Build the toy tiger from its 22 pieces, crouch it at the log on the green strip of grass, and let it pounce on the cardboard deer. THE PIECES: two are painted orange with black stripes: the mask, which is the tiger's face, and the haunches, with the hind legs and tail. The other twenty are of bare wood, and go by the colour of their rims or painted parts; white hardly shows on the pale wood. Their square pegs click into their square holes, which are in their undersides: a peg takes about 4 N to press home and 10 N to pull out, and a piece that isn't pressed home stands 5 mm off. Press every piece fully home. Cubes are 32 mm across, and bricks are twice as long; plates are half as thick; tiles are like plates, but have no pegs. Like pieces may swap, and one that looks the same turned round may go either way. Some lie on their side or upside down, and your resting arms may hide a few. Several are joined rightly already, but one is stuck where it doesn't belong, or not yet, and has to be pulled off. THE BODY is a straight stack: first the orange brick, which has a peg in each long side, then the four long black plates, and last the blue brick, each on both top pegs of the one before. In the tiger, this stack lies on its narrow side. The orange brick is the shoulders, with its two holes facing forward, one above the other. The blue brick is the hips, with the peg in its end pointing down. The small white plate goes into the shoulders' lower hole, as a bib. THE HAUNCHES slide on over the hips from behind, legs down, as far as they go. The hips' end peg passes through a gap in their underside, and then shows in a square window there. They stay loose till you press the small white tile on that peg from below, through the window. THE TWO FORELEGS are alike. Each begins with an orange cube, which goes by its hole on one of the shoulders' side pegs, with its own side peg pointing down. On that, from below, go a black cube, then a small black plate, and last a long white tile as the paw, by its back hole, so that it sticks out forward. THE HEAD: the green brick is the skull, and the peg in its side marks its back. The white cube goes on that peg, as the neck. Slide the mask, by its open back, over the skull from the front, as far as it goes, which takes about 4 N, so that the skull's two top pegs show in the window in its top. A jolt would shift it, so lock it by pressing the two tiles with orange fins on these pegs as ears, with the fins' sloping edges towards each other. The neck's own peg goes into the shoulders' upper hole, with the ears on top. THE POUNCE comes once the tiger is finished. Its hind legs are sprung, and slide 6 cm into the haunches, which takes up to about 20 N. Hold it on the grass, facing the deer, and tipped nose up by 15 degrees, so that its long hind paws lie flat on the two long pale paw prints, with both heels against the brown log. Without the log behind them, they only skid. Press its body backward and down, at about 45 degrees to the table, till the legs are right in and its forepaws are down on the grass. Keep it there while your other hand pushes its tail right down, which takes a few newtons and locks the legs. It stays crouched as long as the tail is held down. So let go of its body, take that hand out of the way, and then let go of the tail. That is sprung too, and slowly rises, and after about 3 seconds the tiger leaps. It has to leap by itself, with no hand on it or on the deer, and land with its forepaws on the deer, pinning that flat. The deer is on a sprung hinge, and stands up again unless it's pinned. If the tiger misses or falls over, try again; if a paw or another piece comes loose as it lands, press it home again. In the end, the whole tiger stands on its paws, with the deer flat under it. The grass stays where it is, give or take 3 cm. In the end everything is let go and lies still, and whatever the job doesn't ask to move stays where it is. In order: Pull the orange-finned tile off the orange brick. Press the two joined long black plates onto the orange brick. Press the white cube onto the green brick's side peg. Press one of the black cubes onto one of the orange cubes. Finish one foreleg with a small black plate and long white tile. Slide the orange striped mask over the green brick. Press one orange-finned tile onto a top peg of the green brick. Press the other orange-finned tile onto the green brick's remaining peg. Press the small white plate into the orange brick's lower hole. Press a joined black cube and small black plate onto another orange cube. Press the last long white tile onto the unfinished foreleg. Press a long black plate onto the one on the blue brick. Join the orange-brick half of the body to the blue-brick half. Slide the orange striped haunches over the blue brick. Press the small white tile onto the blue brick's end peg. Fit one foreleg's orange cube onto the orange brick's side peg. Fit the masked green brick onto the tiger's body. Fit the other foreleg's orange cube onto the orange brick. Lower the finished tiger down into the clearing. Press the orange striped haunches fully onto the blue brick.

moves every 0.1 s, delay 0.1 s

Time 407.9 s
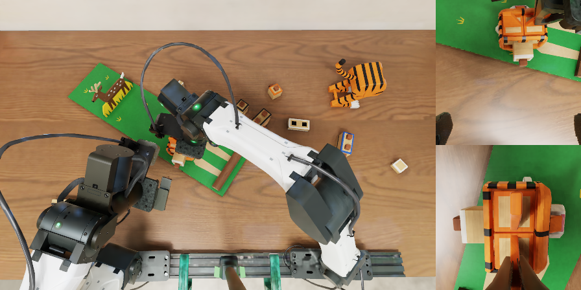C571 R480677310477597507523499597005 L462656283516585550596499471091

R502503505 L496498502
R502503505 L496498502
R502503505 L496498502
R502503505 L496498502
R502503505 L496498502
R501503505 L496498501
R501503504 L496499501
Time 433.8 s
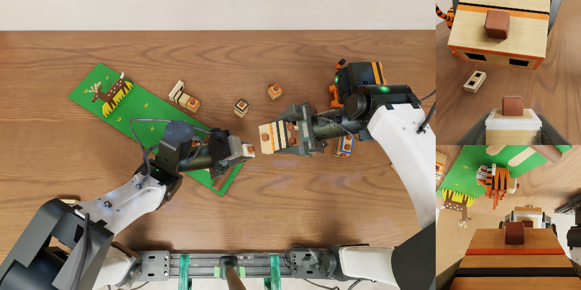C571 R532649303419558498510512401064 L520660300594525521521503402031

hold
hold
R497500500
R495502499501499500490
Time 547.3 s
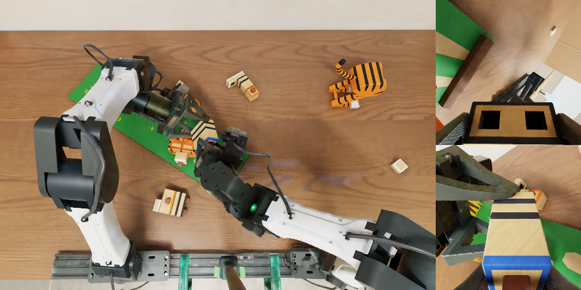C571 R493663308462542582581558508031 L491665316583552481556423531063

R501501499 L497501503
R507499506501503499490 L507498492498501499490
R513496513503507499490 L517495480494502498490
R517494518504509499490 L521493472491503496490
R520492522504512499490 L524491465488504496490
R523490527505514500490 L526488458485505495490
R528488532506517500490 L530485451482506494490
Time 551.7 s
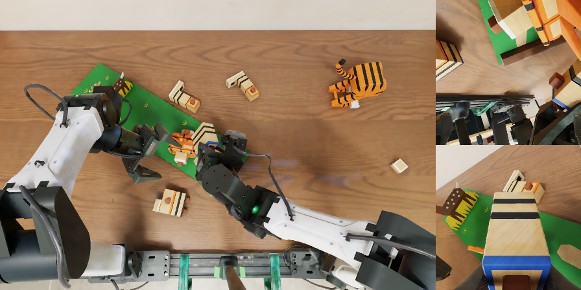C571 R494666307460545580583556510031 L471667291564575487554467577091

R500493505502502502490 L474536447476467525500
R500494504501502502490 L484535459481474519500
R500494504 L493535469485481514500
R500494504 L499529478489489509500
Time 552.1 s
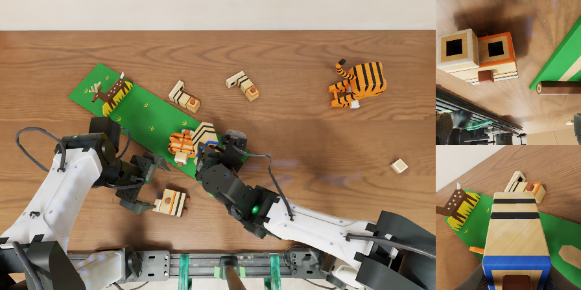C571 R493665307460544580582556510031 L466678278550586490530493595091

R500494503 L503524481492494506500
R499494503 L502515485494497504500
R499494503 L501510485495498503500
R500494504 L499507487496500503500
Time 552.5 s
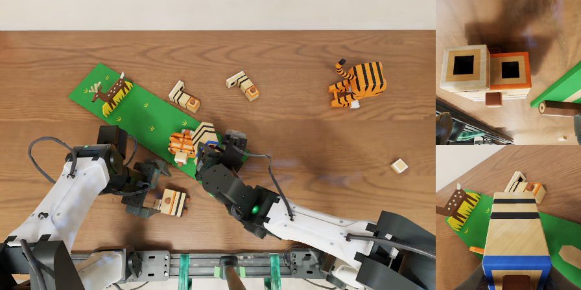C571 R493665307460544580582556510031 L467683276549587490525498597091

R500494504 L499506487496501503500
R500494503 L499506488497501503500
R499494503 L499506489497501503500
R499494503 L499506489497501502500
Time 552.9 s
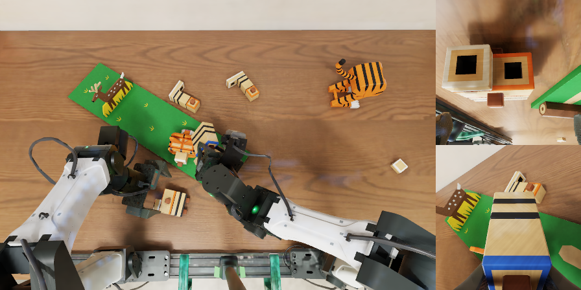C571 R493665307460544580582556510031 L467683276548587489524498597091

R500495504 L499506488497501502500
R500495504 L499506488497501502500
R500495504 L499506488497501502500
R499495503 L499506488497501502500
R499495503 L499506488497501502500
R500495503 L499504491498501502500
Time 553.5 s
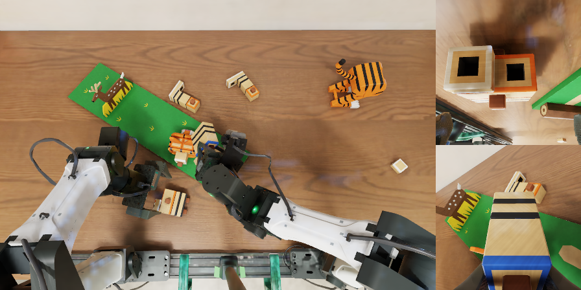C571 R493665307460544580582556510031 L467684275548587489524499597091

R500495504 L499502495
R500495504 L499501497
R500495504 L499501498
R499495503 L499501498
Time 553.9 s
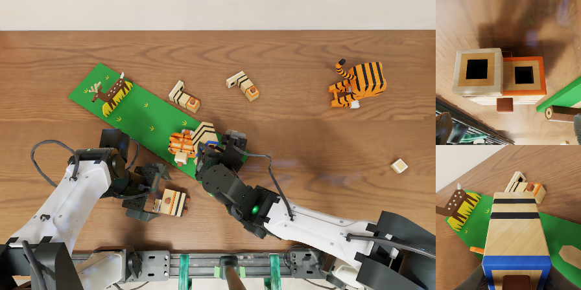C571 R493665307460544580582556510031 L467684274547587488525500597091

R499495503 L500501498
R500495503 L500501498
R500495504 L500501498
R500495504 L500501498
R500495503 L500501497
R499495503 L500501498
R500495503
R500495504
R500495504
R500495503 L503505497499498500500
R499495503 L507511495499496500500
R500495503 L511515493499495500500
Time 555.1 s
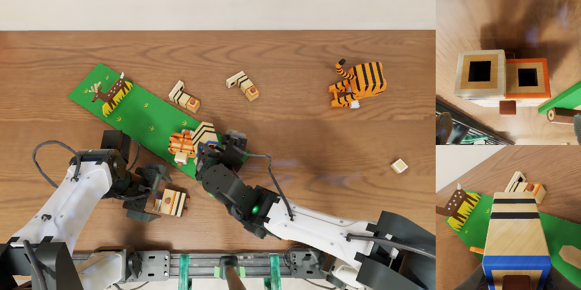C571 R493665307460544580582556510031 L467686273547588488525501597091

R500495504 L513517493498494499500
R500495504 L513516494497494499500
R500495503 L512515494497495498500
R499495503 L510512495496497498500
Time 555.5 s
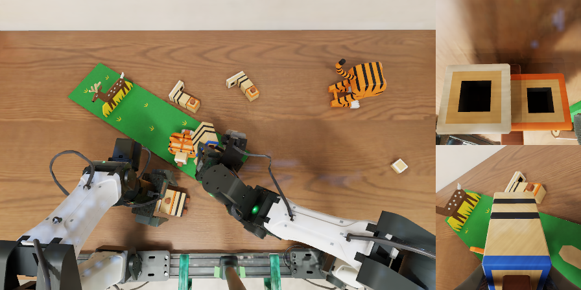C571 R493665307460544580582556510031 L471692272546588491522499598091

R499495503 L508510494496498498500
R500495504 L506506496496498498500
R500495504 L505503496497498498500
R500495503 L504501497497499498500
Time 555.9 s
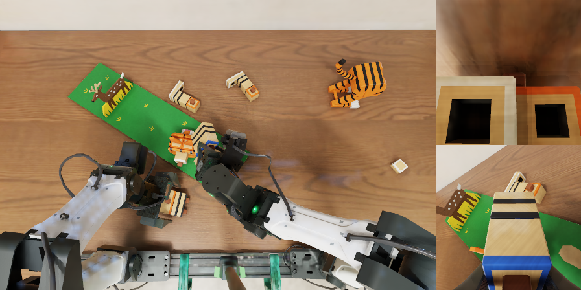C571 R493665307460544580582556510031 L473694271546588491520500598091

R499495503 L503501497497499498500
R500495503 L503500498498499498500
R500495504 L503500498498500498500
R500495504 L503501498498500498500
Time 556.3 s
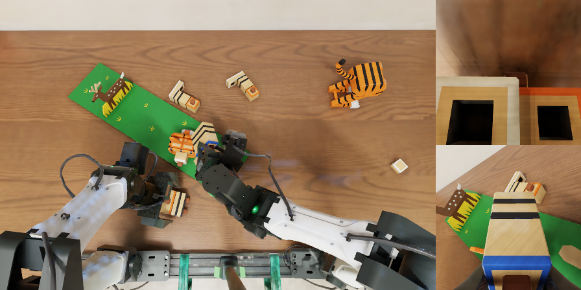C571 R493665307460544580582556510031 L473695271546588491519501598091

R500495503 L503500499
R499495503 L503500498498500498500
R500495503 L503500498498500498500
R500495504 L503500499
R500495504 L503500499
R500495503 L503501499
R499495503 L503500499
R499495503 L503500498498500498500
R500495504 L502500498
R500495504 L503500499
R500495503 L503500499
R499495503 L503500499
R500495503 L502500499
R500495504 L502500499
R500495504 L503500499
R499495503 L503500499
R499495503 L503500499
R500495503 L503500499
R499492504499498503490 L502500499498500498460
R497490504496493504490 L502500499498500498460
R496483501492485506490 L503500499499500498460
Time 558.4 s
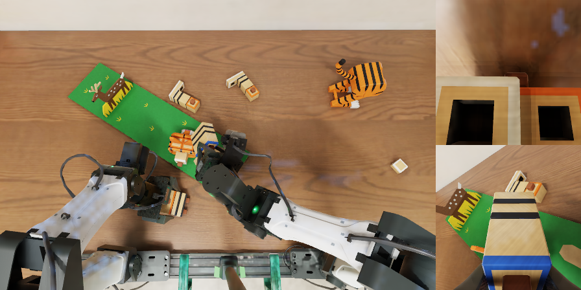C571 R493665306459545579582557511031 L473695271546588490519501598067

R495477500489478508490 L503500500499500498460
R493470492487470512490 L502491499499500498460
R490466484487464516490 L502482499498500498460
R490471474488461519490 L497466502501500497490
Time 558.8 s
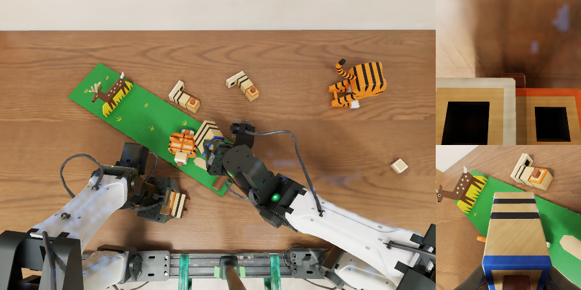C571 R497661307444552564576563515031 L473694269546588488519503598063

R492477466489458520490 L491452511506501496490
R498489458490459519490 L478445512512503494490
R505500453491460518490 L466445508516506493490
R509504451492463517490 L467446499520510488490
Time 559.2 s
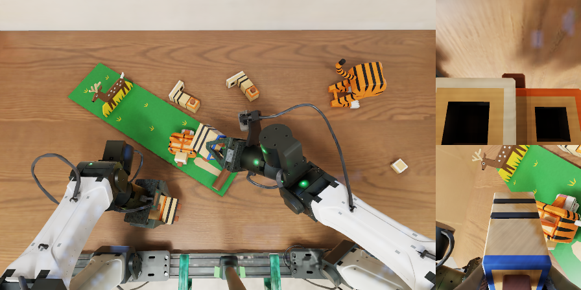C571 R498655300415542532551580531031 L466679264548586486516508598063

R511502453493466517490 L471447495525514485490
R501501464495473513490 L487455515530514475490
R491504474496479510490 L500463537536513467490
R486509485496487505490 L512474557532509467490
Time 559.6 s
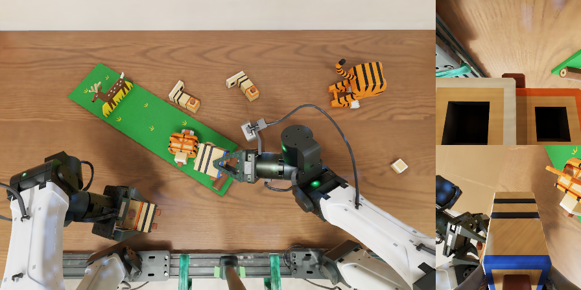C571 R498653291404528508528587540031 L459666263565575494521489597063

R486516491494492501490 L518480568527503470490
R490513493494495500490 L520482569520498476490
R495510496495497500490 L524481562513496478490
R498506497496498500490 L524481552508495480490
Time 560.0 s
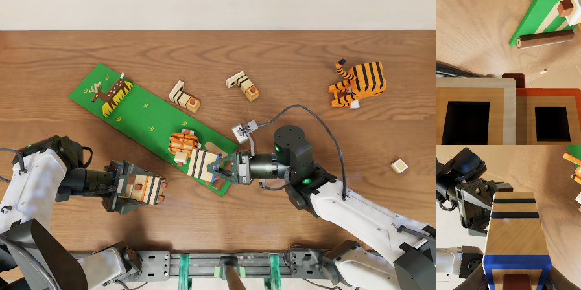C571 R495655290404526503525588540031 L465665280581558503522465591063

R498507497497498499490 L522482545504495482490
R498507497497498499490 L518483535501495484490
R498507497497498499490 L514484530501496487490
R498507498497498499490 L508486522501496490490
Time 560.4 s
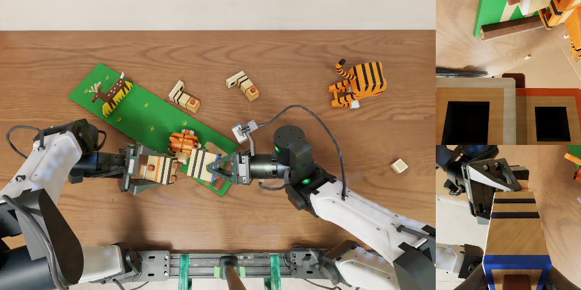C571 R495655289404526503525588540031 L470663289587548504517462591063

R498507498497498500490 L504488518502496493490
R498506498497498500490 L502489514502497494490
R499507498497498499490 L501490512502498495490
R499508497496498499490 L501491512503498496490
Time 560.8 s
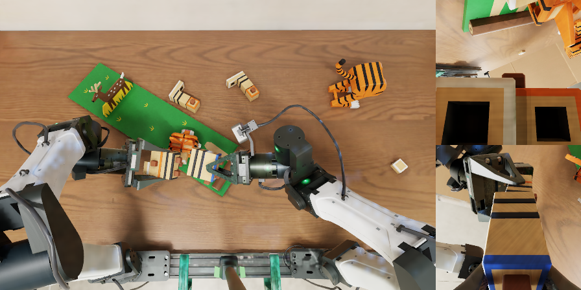C571 R495655290403526503525588540031 L472662291589545505514462592063

R499507497497498499490 L501491512503498496490
R499507498497498499490 L501491511503498496490
R499507498497498499490 L500491511503498496490
R498506498497498500490 L500491511503498496490
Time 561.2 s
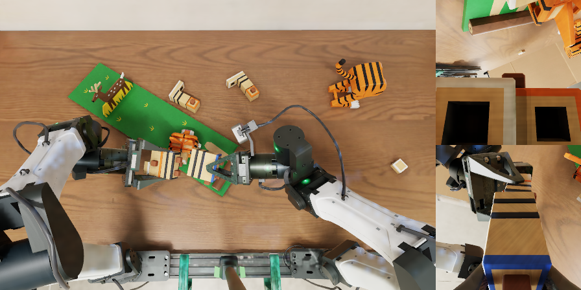C571 R495656289404526503525588539031 L472662291589545505513463592063

R498506498498498500490 L500491511503498496490
R498506498497498500490 L500491511503498496490
R499507498497498499490 L500491511503498496490
R499507498497498499490 L500492510503498497490
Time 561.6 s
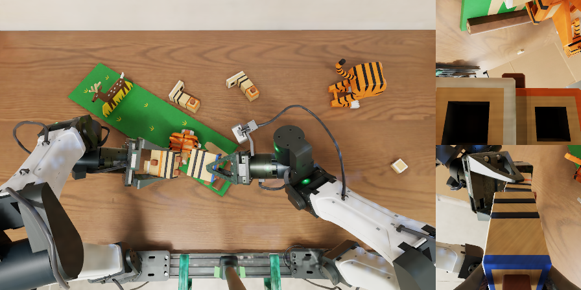C571 R495655289404526503525588540031 L472662292590544506513462591063

R499507498497498499490 L500495506501499498490
R499506498497498500490 L500497504
R498506498497498500490 L500498503
R498506498497498500490 L500499502
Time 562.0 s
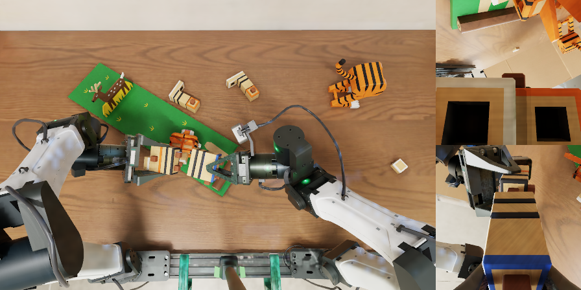C571 R495655289404526503525588539031 L472660293590542508511460591063

R499507498497498499490
R499507497497498499490
R499507498497498499490
R498506498497498500490
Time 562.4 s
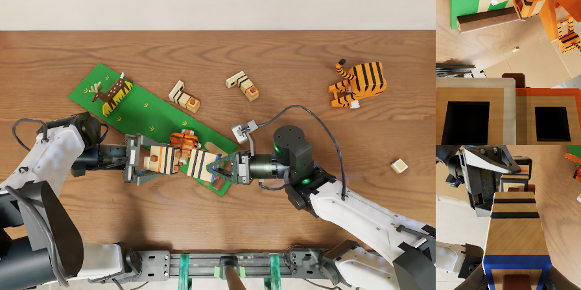C571 R495655289404526503525588539031 L472660294590542508511460591063

R498506498498498500490
R499506498497498499490
R499507497497498499490
R499507498497498499490
